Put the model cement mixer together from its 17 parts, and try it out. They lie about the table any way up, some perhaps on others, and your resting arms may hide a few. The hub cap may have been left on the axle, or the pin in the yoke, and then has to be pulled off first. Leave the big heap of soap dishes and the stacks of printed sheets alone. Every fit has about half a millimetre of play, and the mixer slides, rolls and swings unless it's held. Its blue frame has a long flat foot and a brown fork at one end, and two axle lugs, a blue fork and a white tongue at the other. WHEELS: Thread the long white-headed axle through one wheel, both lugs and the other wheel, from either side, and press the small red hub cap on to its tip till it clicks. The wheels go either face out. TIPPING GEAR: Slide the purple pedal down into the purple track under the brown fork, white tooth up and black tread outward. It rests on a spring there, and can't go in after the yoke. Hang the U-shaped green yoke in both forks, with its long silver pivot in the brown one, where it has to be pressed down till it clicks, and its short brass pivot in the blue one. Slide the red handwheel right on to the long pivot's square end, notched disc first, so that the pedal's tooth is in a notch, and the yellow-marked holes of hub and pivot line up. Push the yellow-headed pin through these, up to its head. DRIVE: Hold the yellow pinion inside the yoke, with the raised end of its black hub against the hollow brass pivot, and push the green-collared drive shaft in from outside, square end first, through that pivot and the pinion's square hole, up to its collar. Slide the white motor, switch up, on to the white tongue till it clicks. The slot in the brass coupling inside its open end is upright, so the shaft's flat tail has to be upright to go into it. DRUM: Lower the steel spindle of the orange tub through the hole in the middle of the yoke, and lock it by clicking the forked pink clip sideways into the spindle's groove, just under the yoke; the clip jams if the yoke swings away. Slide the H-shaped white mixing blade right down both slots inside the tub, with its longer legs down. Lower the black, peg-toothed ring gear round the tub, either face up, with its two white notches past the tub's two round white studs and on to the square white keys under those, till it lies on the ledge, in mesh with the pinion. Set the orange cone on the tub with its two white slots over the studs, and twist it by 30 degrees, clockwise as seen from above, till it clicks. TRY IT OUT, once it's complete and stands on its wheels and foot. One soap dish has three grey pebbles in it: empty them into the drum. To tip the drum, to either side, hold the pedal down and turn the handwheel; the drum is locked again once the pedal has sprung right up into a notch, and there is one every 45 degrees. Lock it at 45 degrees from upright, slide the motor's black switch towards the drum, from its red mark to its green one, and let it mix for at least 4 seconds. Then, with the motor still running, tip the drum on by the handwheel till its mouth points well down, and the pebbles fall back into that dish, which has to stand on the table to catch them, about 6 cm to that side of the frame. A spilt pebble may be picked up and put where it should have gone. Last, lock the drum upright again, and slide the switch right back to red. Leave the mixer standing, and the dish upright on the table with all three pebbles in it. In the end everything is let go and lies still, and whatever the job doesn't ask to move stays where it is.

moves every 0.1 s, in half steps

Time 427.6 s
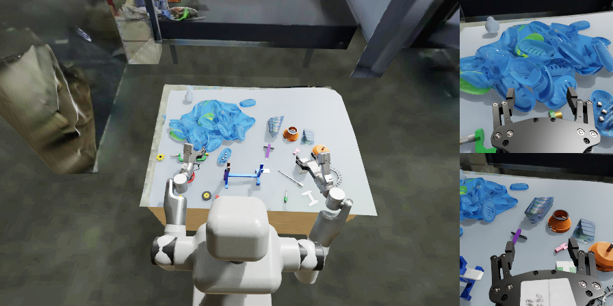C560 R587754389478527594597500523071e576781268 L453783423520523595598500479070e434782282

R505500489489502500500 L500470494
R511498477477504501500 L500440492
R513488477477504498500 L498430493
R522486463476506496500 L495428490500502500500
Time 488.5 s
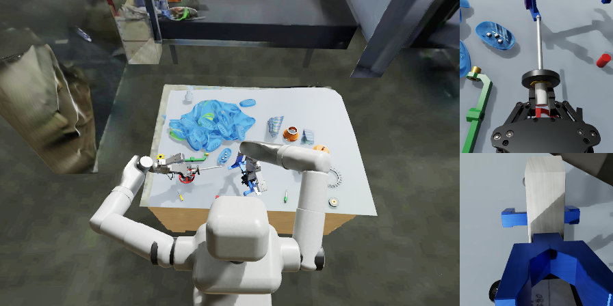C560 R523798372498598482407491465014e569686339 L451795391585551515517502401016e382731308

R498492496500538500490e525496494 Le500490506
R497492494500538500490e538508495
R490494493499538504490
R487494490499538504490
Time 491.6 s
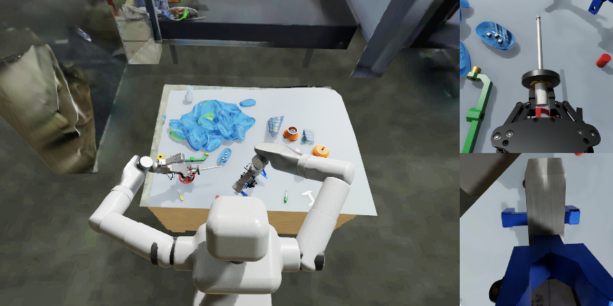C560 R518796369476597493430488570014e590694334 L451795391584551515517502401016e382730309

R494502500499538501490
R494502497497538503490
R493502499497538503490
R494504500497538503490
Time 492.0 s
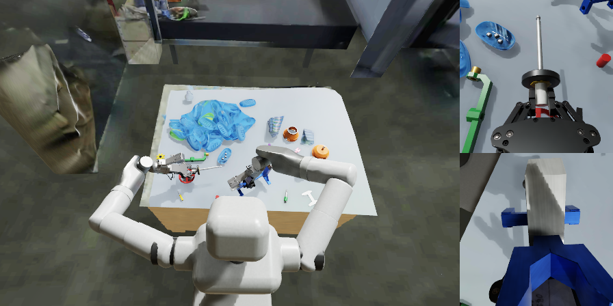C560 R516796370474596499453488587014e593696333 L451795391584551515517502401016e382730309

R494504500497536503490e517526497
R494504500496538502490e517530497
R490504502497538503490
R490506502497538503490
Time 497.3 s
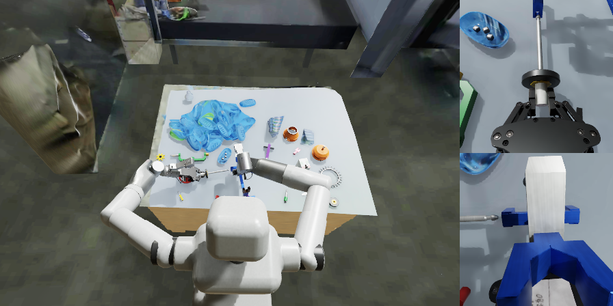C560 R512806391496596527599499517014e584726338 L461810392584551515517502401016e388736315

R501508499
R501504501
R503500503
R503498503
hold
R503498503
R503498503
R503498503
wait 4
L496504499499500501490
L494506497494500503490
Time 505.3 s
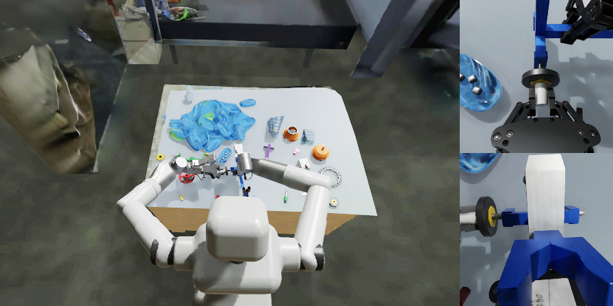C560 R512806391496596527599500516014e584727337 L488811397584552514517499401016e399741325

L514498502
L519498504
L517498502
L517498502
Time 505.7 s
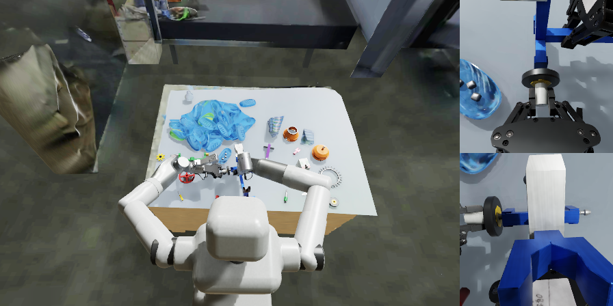C560 R512806391496596527599500516014e584727337 L491811397584552514517499401016e400741326

L517498502
L513498501
L506498500
hold
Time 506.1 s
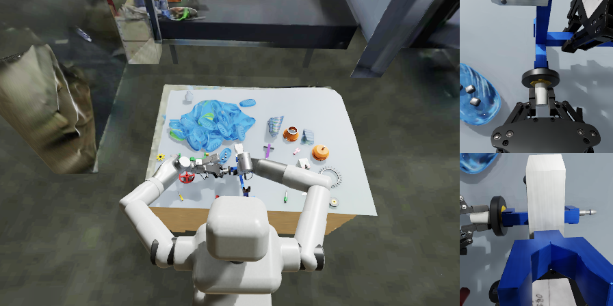C560 R512806391496596527599500516014e584727337 L492811398584552514517499401016e401741326

hold
R499500499500500500514
R500498497500500500510
R501498499499500499508
R506498503
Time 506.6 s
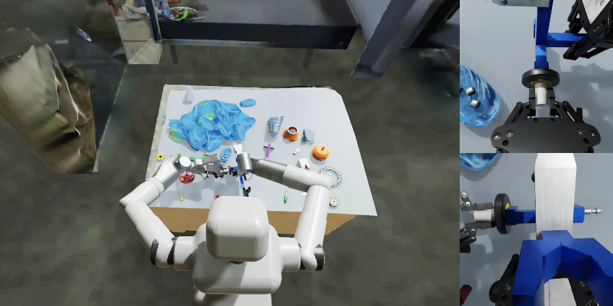C560 R512806390495597526599500517023e584727337 L493810398584552514516499401016e401741326

R506498505
R504498504
R504500504
R503500503
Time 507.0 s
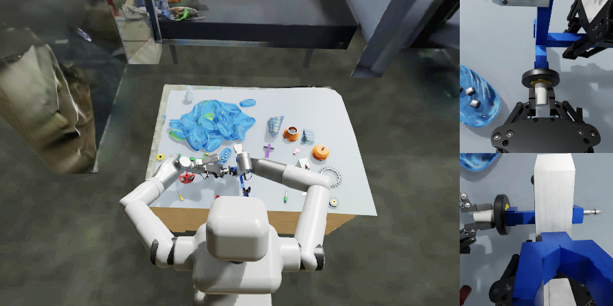C560 R512806390496597526599500517023e583726338 L492810398584552514516499401016e401741326

R503500503
R504500501
R504500501
R504500501
R504500501
R503500503
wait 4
R501472493
R502446486
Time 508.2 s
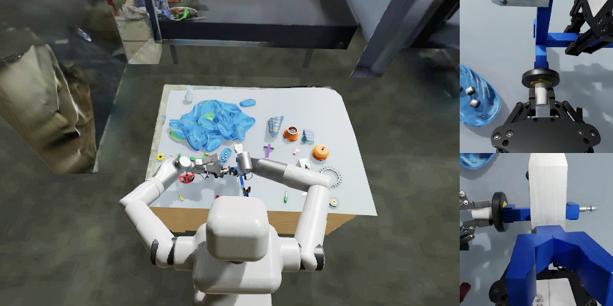C560 R512803389497597525599499516023e585725337 L492810398584552514517499401016e401741326

R525442488507504501500
R552456489513508501500
R560470488511508500500
R560474486510508501540
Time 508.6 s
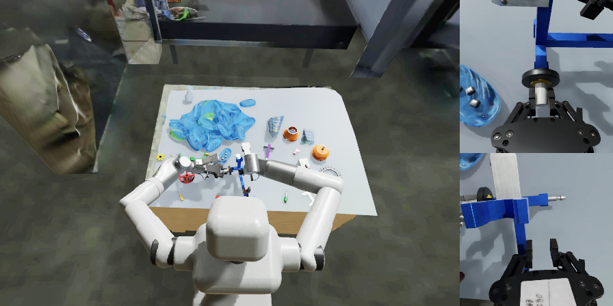C560 R521795387498595532599498512028e594722333 L492810398584552514517499401016e401741326

R566478483510508501540
R572480480511510500535
R545488487506506500516
R545492485506506500506
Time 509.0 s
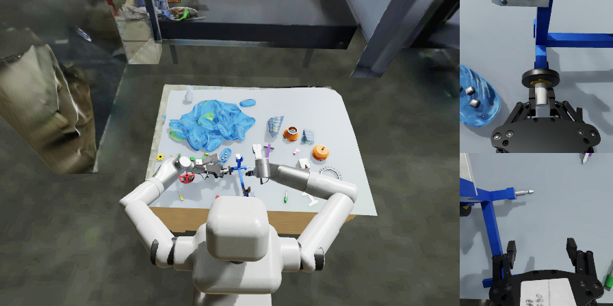C560 R533792384500592538600498506068e604720325 L492810398584552514517499401016e401741326

R559490481508506500500e545478458
R573490475508508500500e555476445
R548492484506506500500
R546494483506506500500
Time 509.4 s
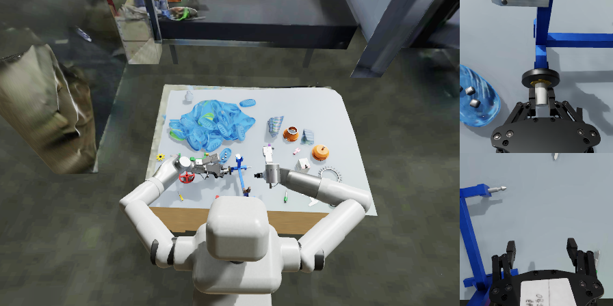C560 R544790381502590543600497502068e613717316 L492810398584552514517499401016e401741326

R556492479508506500500
R573494472508508500500
R546498480503506500500
R547500479503506500500
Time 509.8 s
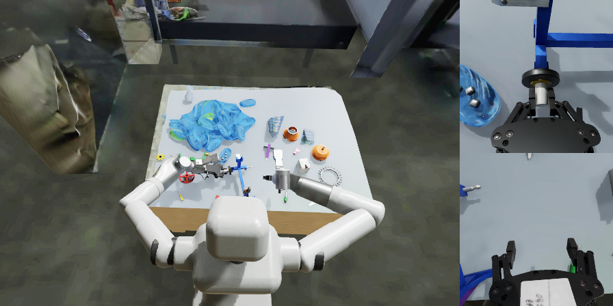C560 R555789377504588548600497497068e619716306 L492810398584552514517499401016e401741326

R556498476506506500500
R573500470506508500500
R545500479
R547502479504504501500
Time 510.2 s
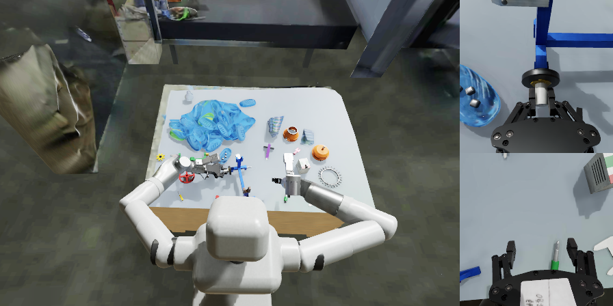C560 R566788374506586551600497494068e624715294 L492810398584552514517499401016e401741326

R556500476508506500500
R575504467507510498500
R545504476
R547504476503506500500
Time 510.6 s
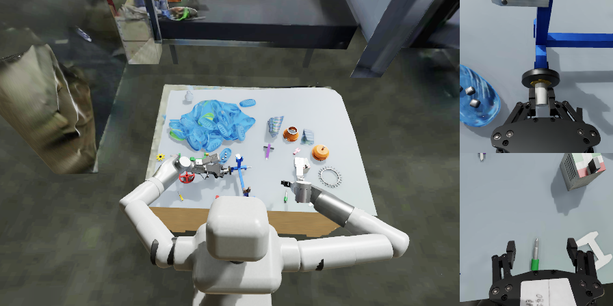C560 R577788369508583555599497489068e627713280 L492810398584552514517499401016e401741326

R554502474506506500500
R573506467506508500500
R546504477
R547506476503506500500
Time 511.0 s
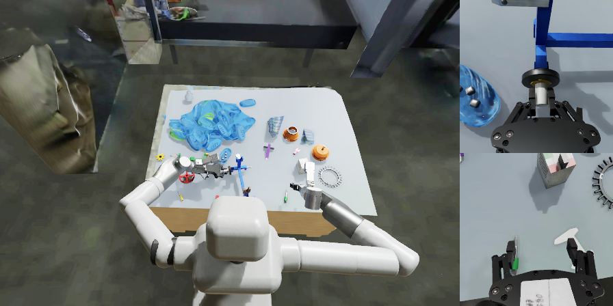C560 R587788365511580558599497486068e628711267 L492810398584552514517499401016e401741326

R556504473506506500500
R573508464506510500500
R547506476504506501500
R547508476506506500500
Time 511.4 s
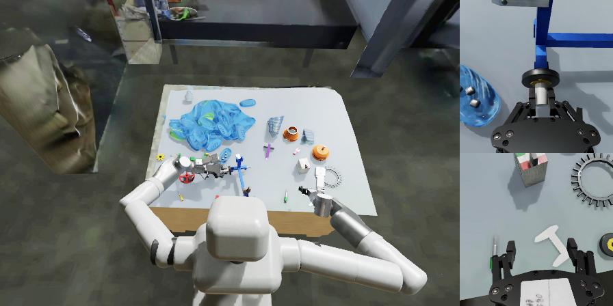C560 R598788361513578562598498482068e626708255 L492810398584552514517499401016e401741326

R557506474508508500500
R574510465506512500500
R547508476503508500500e489476471
R549510477504508498500e488472475
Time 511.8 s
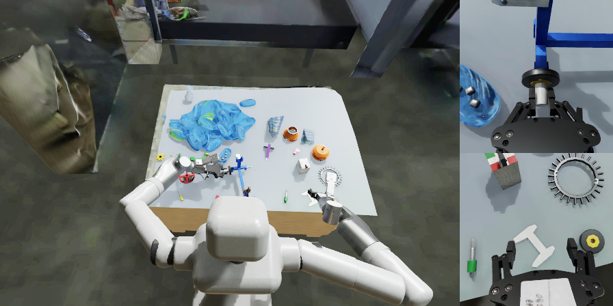C560 R609789357516574565597499477068e623705247 L492810398584552514517499401016e401741326

R556510473508506500500
R575514464508510500500
R550512473503508500500
R547514473
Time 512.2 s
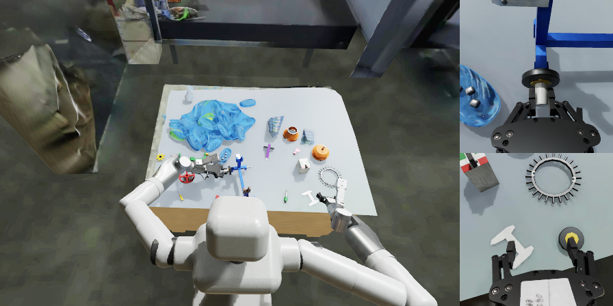C560 R619791352519571568596500473068e620701242 L492810398584552514517499401016e401741326

R553514473503502500500
R575518464e490472490
R547514473e496474502
R546520475
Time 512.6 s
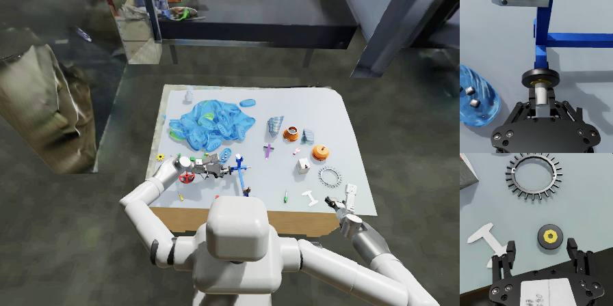C560 R630794347519570569596500472068e619698240 L492810398584552514517499401016e401741326

R543526475
R550530470
R540524475
R525514485
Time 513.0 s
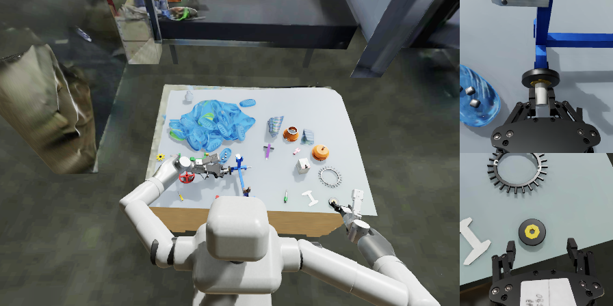C560 R638798343520570568596500472068e619697241 L492810398584552514517499401016e401741326

R501516496e508492518
R486518500e511494527
R482522499
R484518499
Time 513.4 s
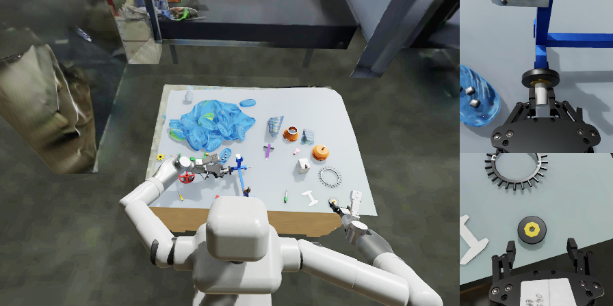C560 R636801343520570568596500472068e620696244 L492810398584552514517499401016e401741326

R486516500
R489514500
R489512500
R489512500
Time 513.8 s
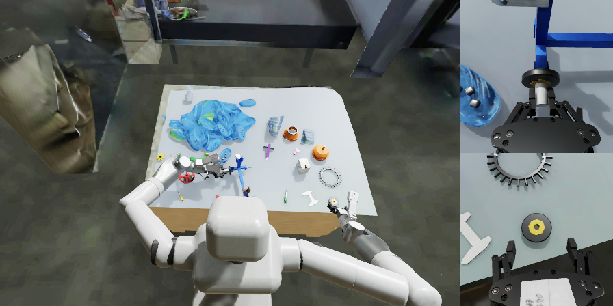C560 R635804343520570568596500472068e621697246 L492810398584552514517499401016e401741326

R490510499
R493506499
R496502499e502494510
Re503494508
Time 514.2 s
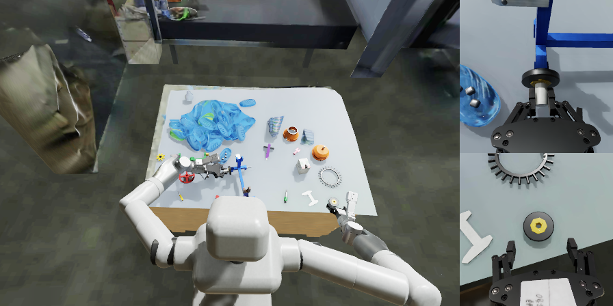C560 R634805343520570568596500472068e622697247 L492810398584552514517499401016e401741326

hold
hold
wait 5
R505516515
R509528528
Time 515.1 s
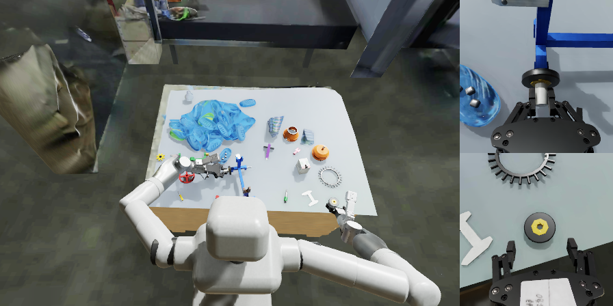C560 R634806345520570568596500472068e623698249 L492810398584552514517499401016e401741326

R508528527
R508522521
R508520518
R508518515
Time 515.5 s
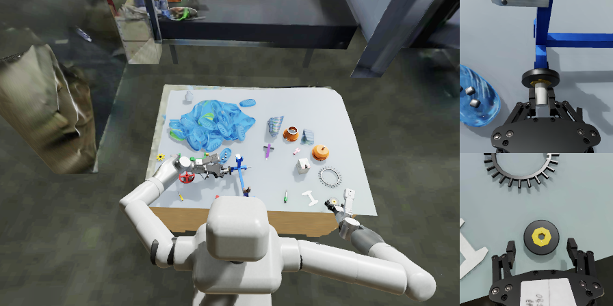C560 R635811349520570568596500472068e625702254 L492810398584552514517499401016e401741326

R506514514
R506512511
R505510510
R504508507
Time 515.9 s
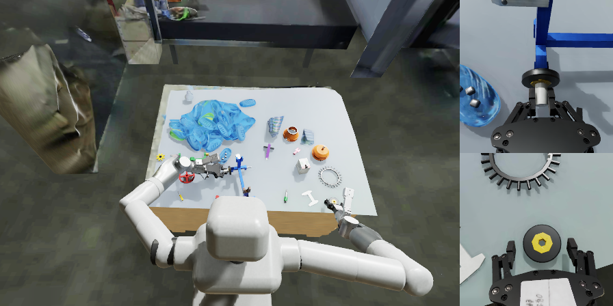C560 R636813351520571568596500472068e626704257 L492810398584552514517499401016e401741326

R504508507
R506508508
R503506506500500500473
R503502503500500500473
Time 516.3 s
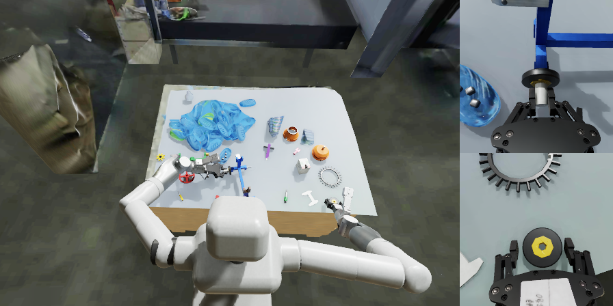C560 R636814353520570568596500472056e626705259 L492810398584552514517499401016e401741326

R503500500500500500481
R503500500500500500491
R503500500500500500491
R503500500500500500491
hold
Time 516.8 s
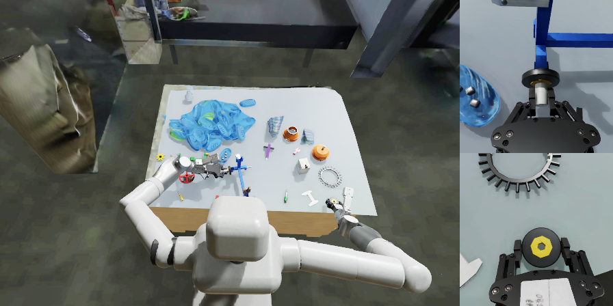C560 R636814353520570568596500472051e626705258 L492810398584552514517499401016e401741326

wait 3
R500482500
R500464500
R500452503
R499452504
